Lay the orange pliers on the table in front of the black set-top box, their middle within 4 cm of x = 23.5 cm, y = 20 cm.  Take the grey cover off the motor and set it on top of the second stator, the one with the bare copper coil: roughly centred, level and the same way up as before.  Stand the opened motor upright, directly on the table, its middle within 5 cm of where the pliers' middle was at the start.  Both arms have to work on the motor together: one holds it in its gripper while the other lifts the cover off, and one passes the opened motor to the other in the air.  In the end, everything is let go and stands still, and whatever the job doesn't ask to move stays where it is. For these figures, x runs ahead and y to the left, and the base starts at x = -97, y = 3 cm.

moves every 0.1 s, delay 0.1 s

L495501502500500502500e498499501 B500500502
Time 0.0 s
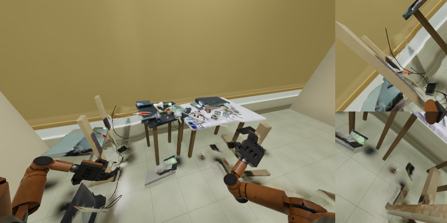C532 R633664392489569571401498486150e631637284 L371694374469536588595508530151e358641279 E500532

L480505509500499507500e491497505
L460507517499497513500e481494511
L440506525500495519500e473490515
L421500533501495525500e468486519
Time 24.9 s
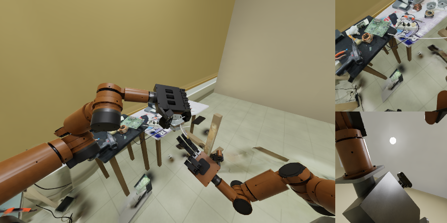C532 R542606332500407464599505486150e637620312 L505582359480596522564496577059e398579335 E500532

hold
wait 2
R493501505e493500502
R473504518499500499500e476498508
R453502531e457495512
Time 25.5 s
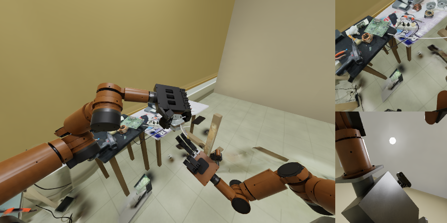C532 R537608336499406465599504485150e631619313 L506582359480596522564496577059e398579335 E500532

R442494538e446491513
R442484537e445487511
R452478529502500501500e454485508
R469482518e469489504
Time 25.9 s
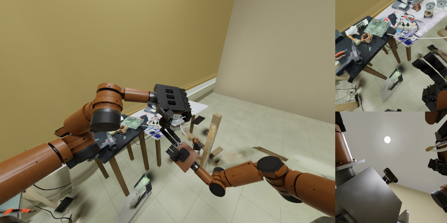C532 R514603352499406465599505486150e613615318 L505582359480596522564496577059e398579335 E500532

R488492505e489496501
R498498500
hold
hold
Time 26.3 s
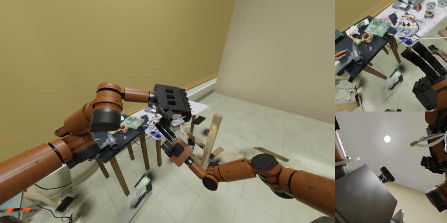C532 R511600354500407464599505486150e607613318 L505582359480596522564496577059e398579335 E500532

hold
R500497500500501500489
R500495500500501500489
R500491501500500501480
R500488501500500500480
R500488500500500500483
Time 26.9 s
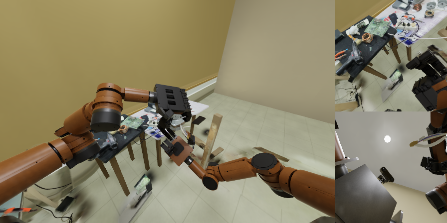C532 R510597353499407464599505485119e608612319 L505582359480596522564496577059e398579335 E500532

R501488501500500501484
R500488500
R500487500
R500488501
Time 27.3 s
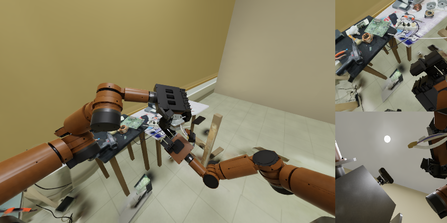C532 R510591353500407464599506485104e610611322 L505582359480596522564496577059e398579335 E500532

R500489501
R499493501500500500484e505502499
R498496502500500500484e503504497
R498498502500500500492
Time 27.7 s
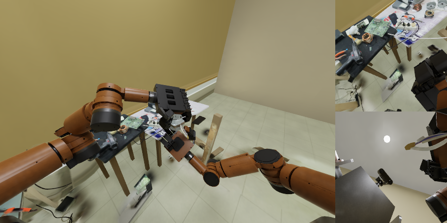C532 R510588354500407464599506485087e612610322 L505582359480596522564496577059e398579335 E500532

R498499501500500500493
R499499500500500500480
R500500499500500500480
R500500500500500500495
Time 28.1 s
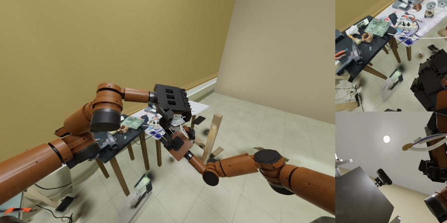C532 R510588354500407464599506485057e612610322 L505582359480596522564496577059e398579335 E500532

hold
hold
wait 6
L499500500500501500505
L499500500500501500505
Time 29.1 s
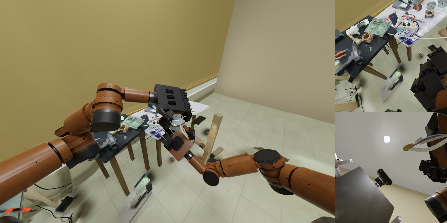C532 R510588354500407464599506485060e612610322 L505582359480595522564496576062e398579335 E500532

L498500499500500500512
L497500498500500500511
L498500499500500500508
L499500499
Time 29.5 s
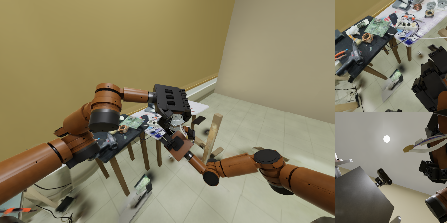C532 R509588354500407464599506485060e612610322 L505582358480596522564496577078e397579335 E500532

L499501499500500500519e495495503
L499501500500500500518e495495503
L499500501501501500505
hold
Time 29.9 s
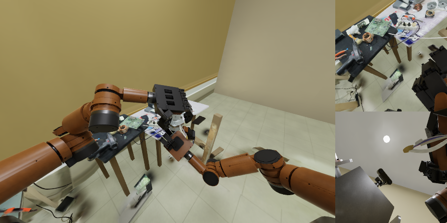C532 R509588354500407464599506485060e612610322 L504582358480595522564495576098e396578336 E500532

hold
hold
L500498500
L500496500
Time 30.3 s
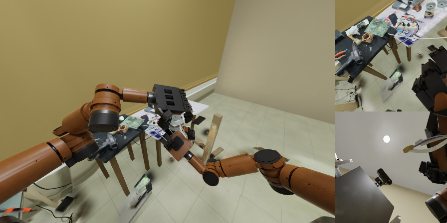C532 R509588354500407464599506485060e612610322 L504582358480596522565495576098e396578336 E500532

L500492500
L500489500
L500491500
L500494501
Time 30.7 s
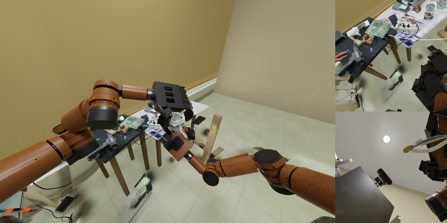C532 R509588354500407464599506485060e612610322 L504579358480596522564495576098e397576336 E500532

L500497501
hold
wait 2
L501500498497499499500
L501499497494499497500
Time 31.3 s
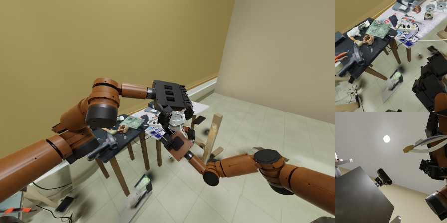C532 R509588354500407464599506485060e612610322 L504578358481596520564497577098e397575336 E500532

L502498498496500497495
L502499500498500499495
L501500500499500500489
L501500500500500500495
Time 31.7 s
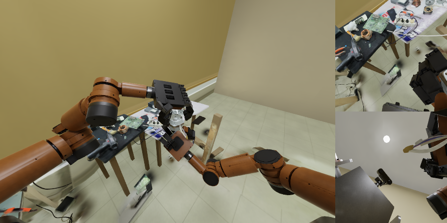C532 R509588354500407464599506485060e612610322 L505577357483597516564498577083e397575336 E500532

L501500500500500500489
L500500500500500500489
L500500500500500500489
L500500500500500500489
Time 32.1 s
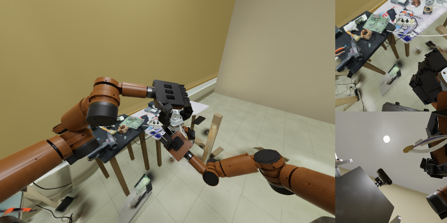C532 R509588354500407464599506485060e612610322 L505577357483597516564498577067e397575336 E500532

L500500500500500500492
L500500500500500500494
hold
hold
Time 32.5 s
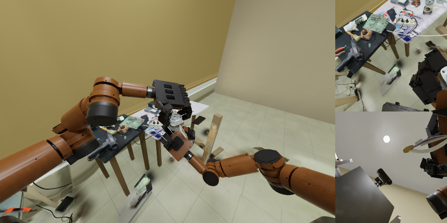C532 R509588354500407464599506485060e612610322 L505577357483597516564498577058e397575336 E500532

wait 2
L500497501
L500494501
L500491500
L500488500e497487503
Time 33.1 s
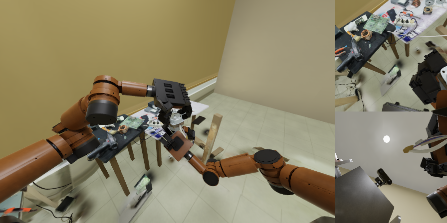C532 R509588354500407464599506485060e612610322 L505575358483597516564498577058e397573337 E500532

L500487501e497485503
L499487501502500500500
L500487500502500501500
L500488500
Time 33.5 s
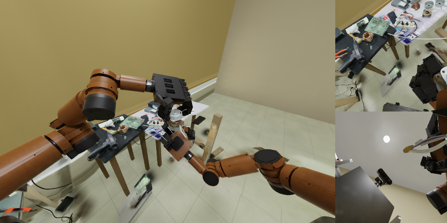C532 R509588354500407464599506485060e612610322 L505570358483597517564498577058e397568337 E500532

L501487499502500501500
L501487500
L500487500502500501500
L500487499502500502500
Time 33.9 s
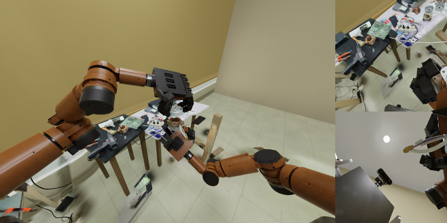C532 R509588354500407464599506485060e612610322 L505564358481596520564497577058e399562337 E500532

L501490499
L501492500501500501500
L500496500
Le496496501
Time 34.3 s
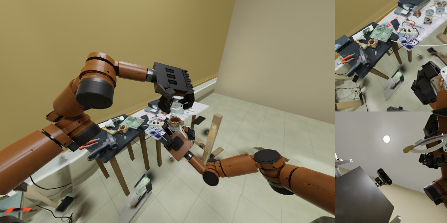C532 R509588354500407464599506485060e612610322 L505561358479595521564497577058e400558337 E500532

Le496497501
hold
hold
hold
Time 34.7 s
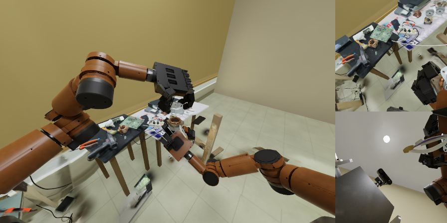C532 R509588354500407464599506485060e612610322 L505561357479595521564497577058e399559337 E500532

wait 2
L499501504500499499500e498504501
L495505516499496497500e495512502
L490511532497492495500e490521503
L482519547495488494500e486529503
L473528559494485493500e481537502
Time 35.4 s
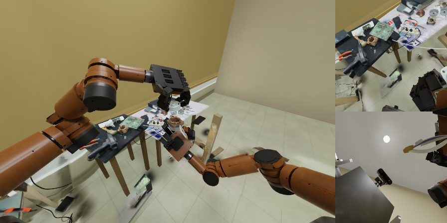C532 R509588354500407464599506485060e612610322 L501565371484597515554496584058e395567338 E500532

L463537567494482493500e476543500
L450549572495480494500e473547496
L437559572496478496500e469550491
L425569567496477498500e467550486
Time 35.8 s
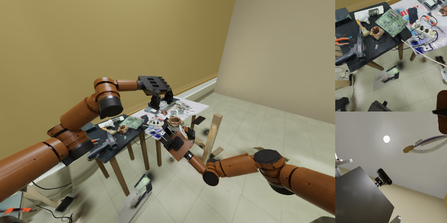C532 R509588354500407464599506485060e612610322 L479585402491599504525498597059e383586336 E500532

L416574559497477501500e464548482
L408577550498478504500e463544478
L405576537499480506500e463540474
L406572525500482508500e464534472
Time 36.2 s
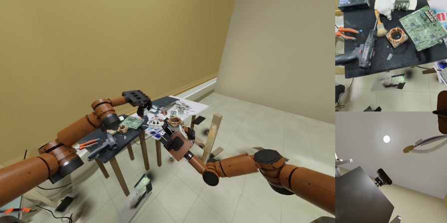C532 R509588354500407464599506485060e612610322 L440616424486599499492500600059e369604327 E500532

L412564514500485509500e467528473
L422553506500488509500e472521475
L435543501500491508500e477516478
L452531498499494506500e483510484
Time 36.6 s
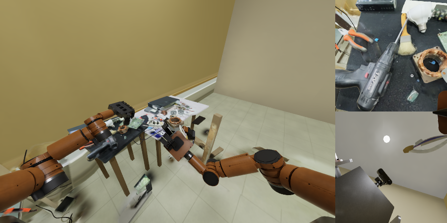C532 R509588354500407464599506485060e612610322 L406639428474597496473497596059e357615317 E500532

L473517498500496504500e491505491
L491506499e497502497
L498501500
hold
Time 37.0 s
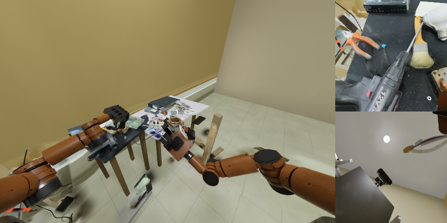C532 R509588354500407464599506485060e612610322 L399644428471596495470496595059e353617314 E500532

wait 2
L500502500
L500504500
L500505500
L500505501
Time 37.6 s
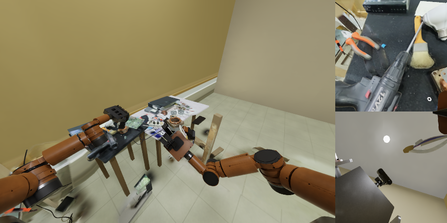C532 R509588354500407464599506485060e612610322 L399645428471596495470496595059e353617313 E500532

L499504501
L499504500
L500504500499501500500
L500503500
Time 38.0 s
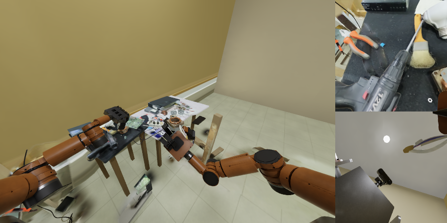C532 R509588354500407464599506485060e612610322 L399647428471595495471496596059e354618313 E500532

L499502500
L500502500
L500502500
L500502500
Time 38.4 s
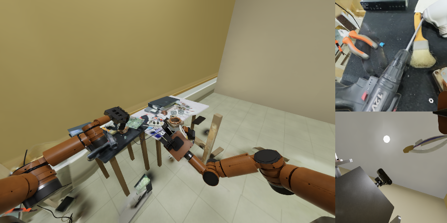C532 R509588354500407464599506485060e612610322 L399648428471595495471496596059e354618313 E500532

L500503500
L500503500
L500502500
hold
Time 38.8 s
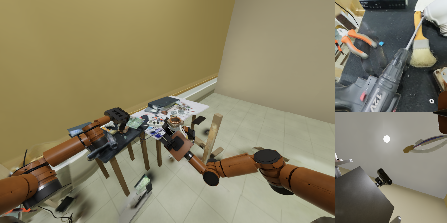C532 R509588354500407464599506485060e612610322 L399649428471595495471496596059e354618313 E500532

L500502500
L500502500
L500502500
L500503500
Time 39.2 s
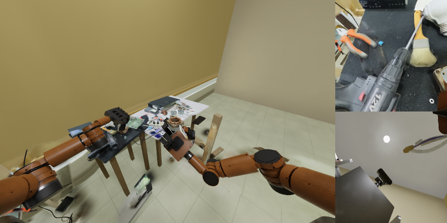C532 R509588354500407464599506485060e612610322 L399650428471595495471496596059e354618312 E500532

hold
hold
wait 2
L500500500500500500506
L500499499500500500506
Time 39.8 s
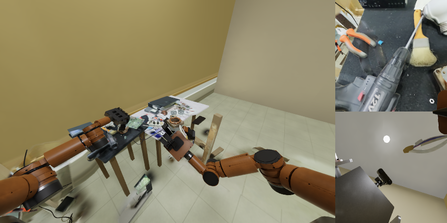C532 R509588354500407464599506485060e612610322 L399650428471595495471496596063e354618312 E500532

L499499498500500500514
L499500498500500500512
L500499498500500500509
L500499499500500500506
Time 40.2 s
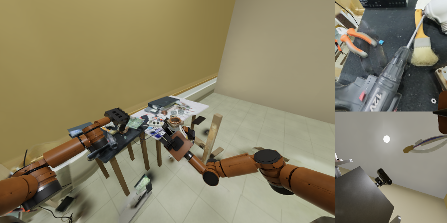C532 R509588354500407464599506485060e612610322 L399650428471596495471496596081e354619312 E500532

L500500500500500500513
L500500500500500500510
hold
hold
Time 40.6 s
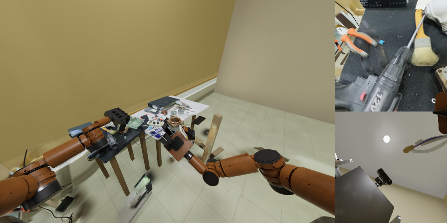C532 R509588354500407464599506485060e612610322 L398650428471595495471496596094e354619312 E500532

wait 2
L500497500
L500495500
L500492500
L500490500
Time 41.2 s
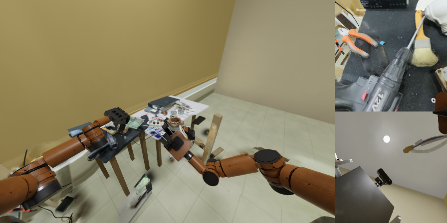C532 R509588354500407464599506485060e612610322 L398648427471595494471497596094e353618312 E500532

L500489500
L500489500
L500489501
L500489501
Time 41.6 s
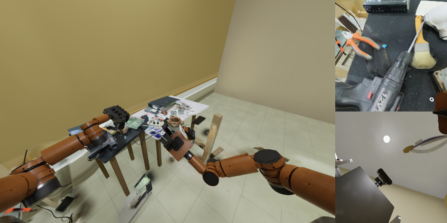C532 R509588354500407464599506485060e612610322 L398643427471595494471497596094e352616314 E500532

L500488500
L500488500
L500492501
L500494501
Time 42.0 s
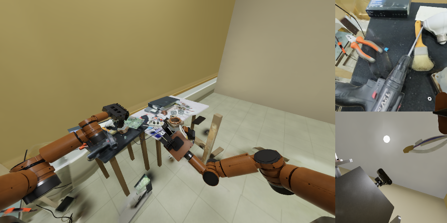C532 R509588354500407464599506485060e612610322 L398639428471595495471496596094e351614315 E500532

L500497500
hold
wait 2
L500500497500499500500e501503498
L497500491501497500500e503510491
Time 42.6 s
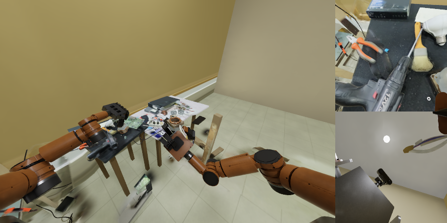C532 R509588354500407464599506485060e612610322 L398638427471595494470496595094e351616314 E500532

L491501483503495500500e503518482
L482501476503492499500e504524473
L469501469503488498500e505528465
L454501464503483498500e505528458
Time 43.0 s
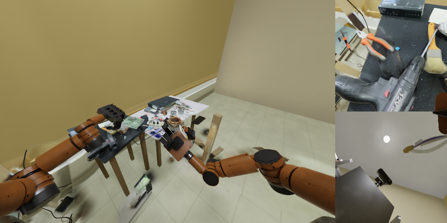C532 R510588354500407464599506485060e612610322 L390637417472596496458491590094e353624304 E500532

L438503458502479498500e505526454
L427503453502477498500e504523452
L424504449501476499500e504518453
L429506449500477500500e504513459
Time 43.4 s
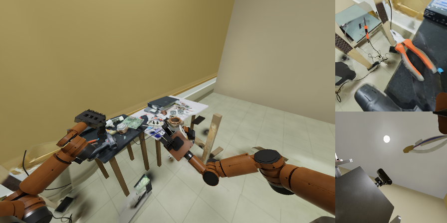C532 R509588354500407464599506485060e612610322 L358638397476597490429490570094e355633285 E500532

L444504457500482500500e504509467
L467503473499490500500e502504481
L488501490500496500500e500501493
L499500498
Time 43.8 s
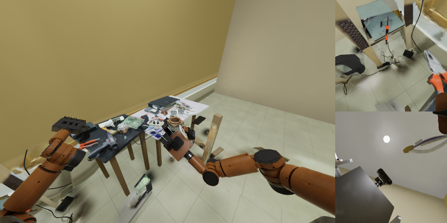C532 R509588354500407464599506485060e612610322 L342639385479597486417490556094e356636275 E500532

hold
hold
hold
L500502500
L500505500
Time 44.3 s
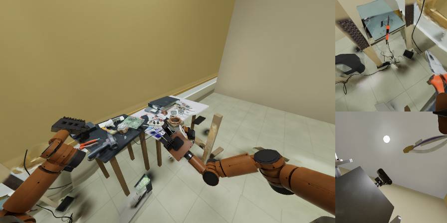C532 R509588354500407464599506485060e612610322 L343639384479597486418490556094e356636274 E500532

L499509500499500500495
L499511500499500500495
L500511500500500500494
L500512499500500500495
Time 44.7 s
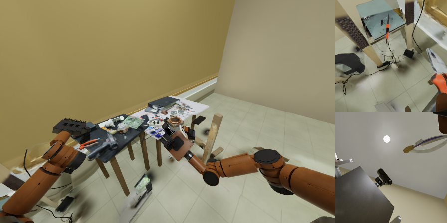C532 R509588354500407464599506485060e612610322 L343643385479597486418490556085e356637272 E500532

L499512499e493499493
L499512500e491498494
L499511500500501501495
L500511499500501501495
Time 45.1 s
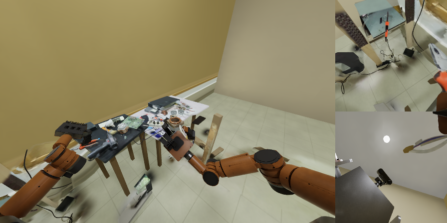C532 R509588354500407464599506485060e612610322 L343648385479597486418490556080e354636269 E500532

L499512499
L499512500
L500511500
L500512499
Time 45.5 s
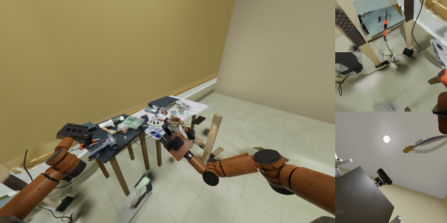C532 R509588354500407464599506485060e612610322 L343653385478597486418490556080e354637267 E500532

L500512499
L499511500e494498498
L499506500e492498500
L499504499
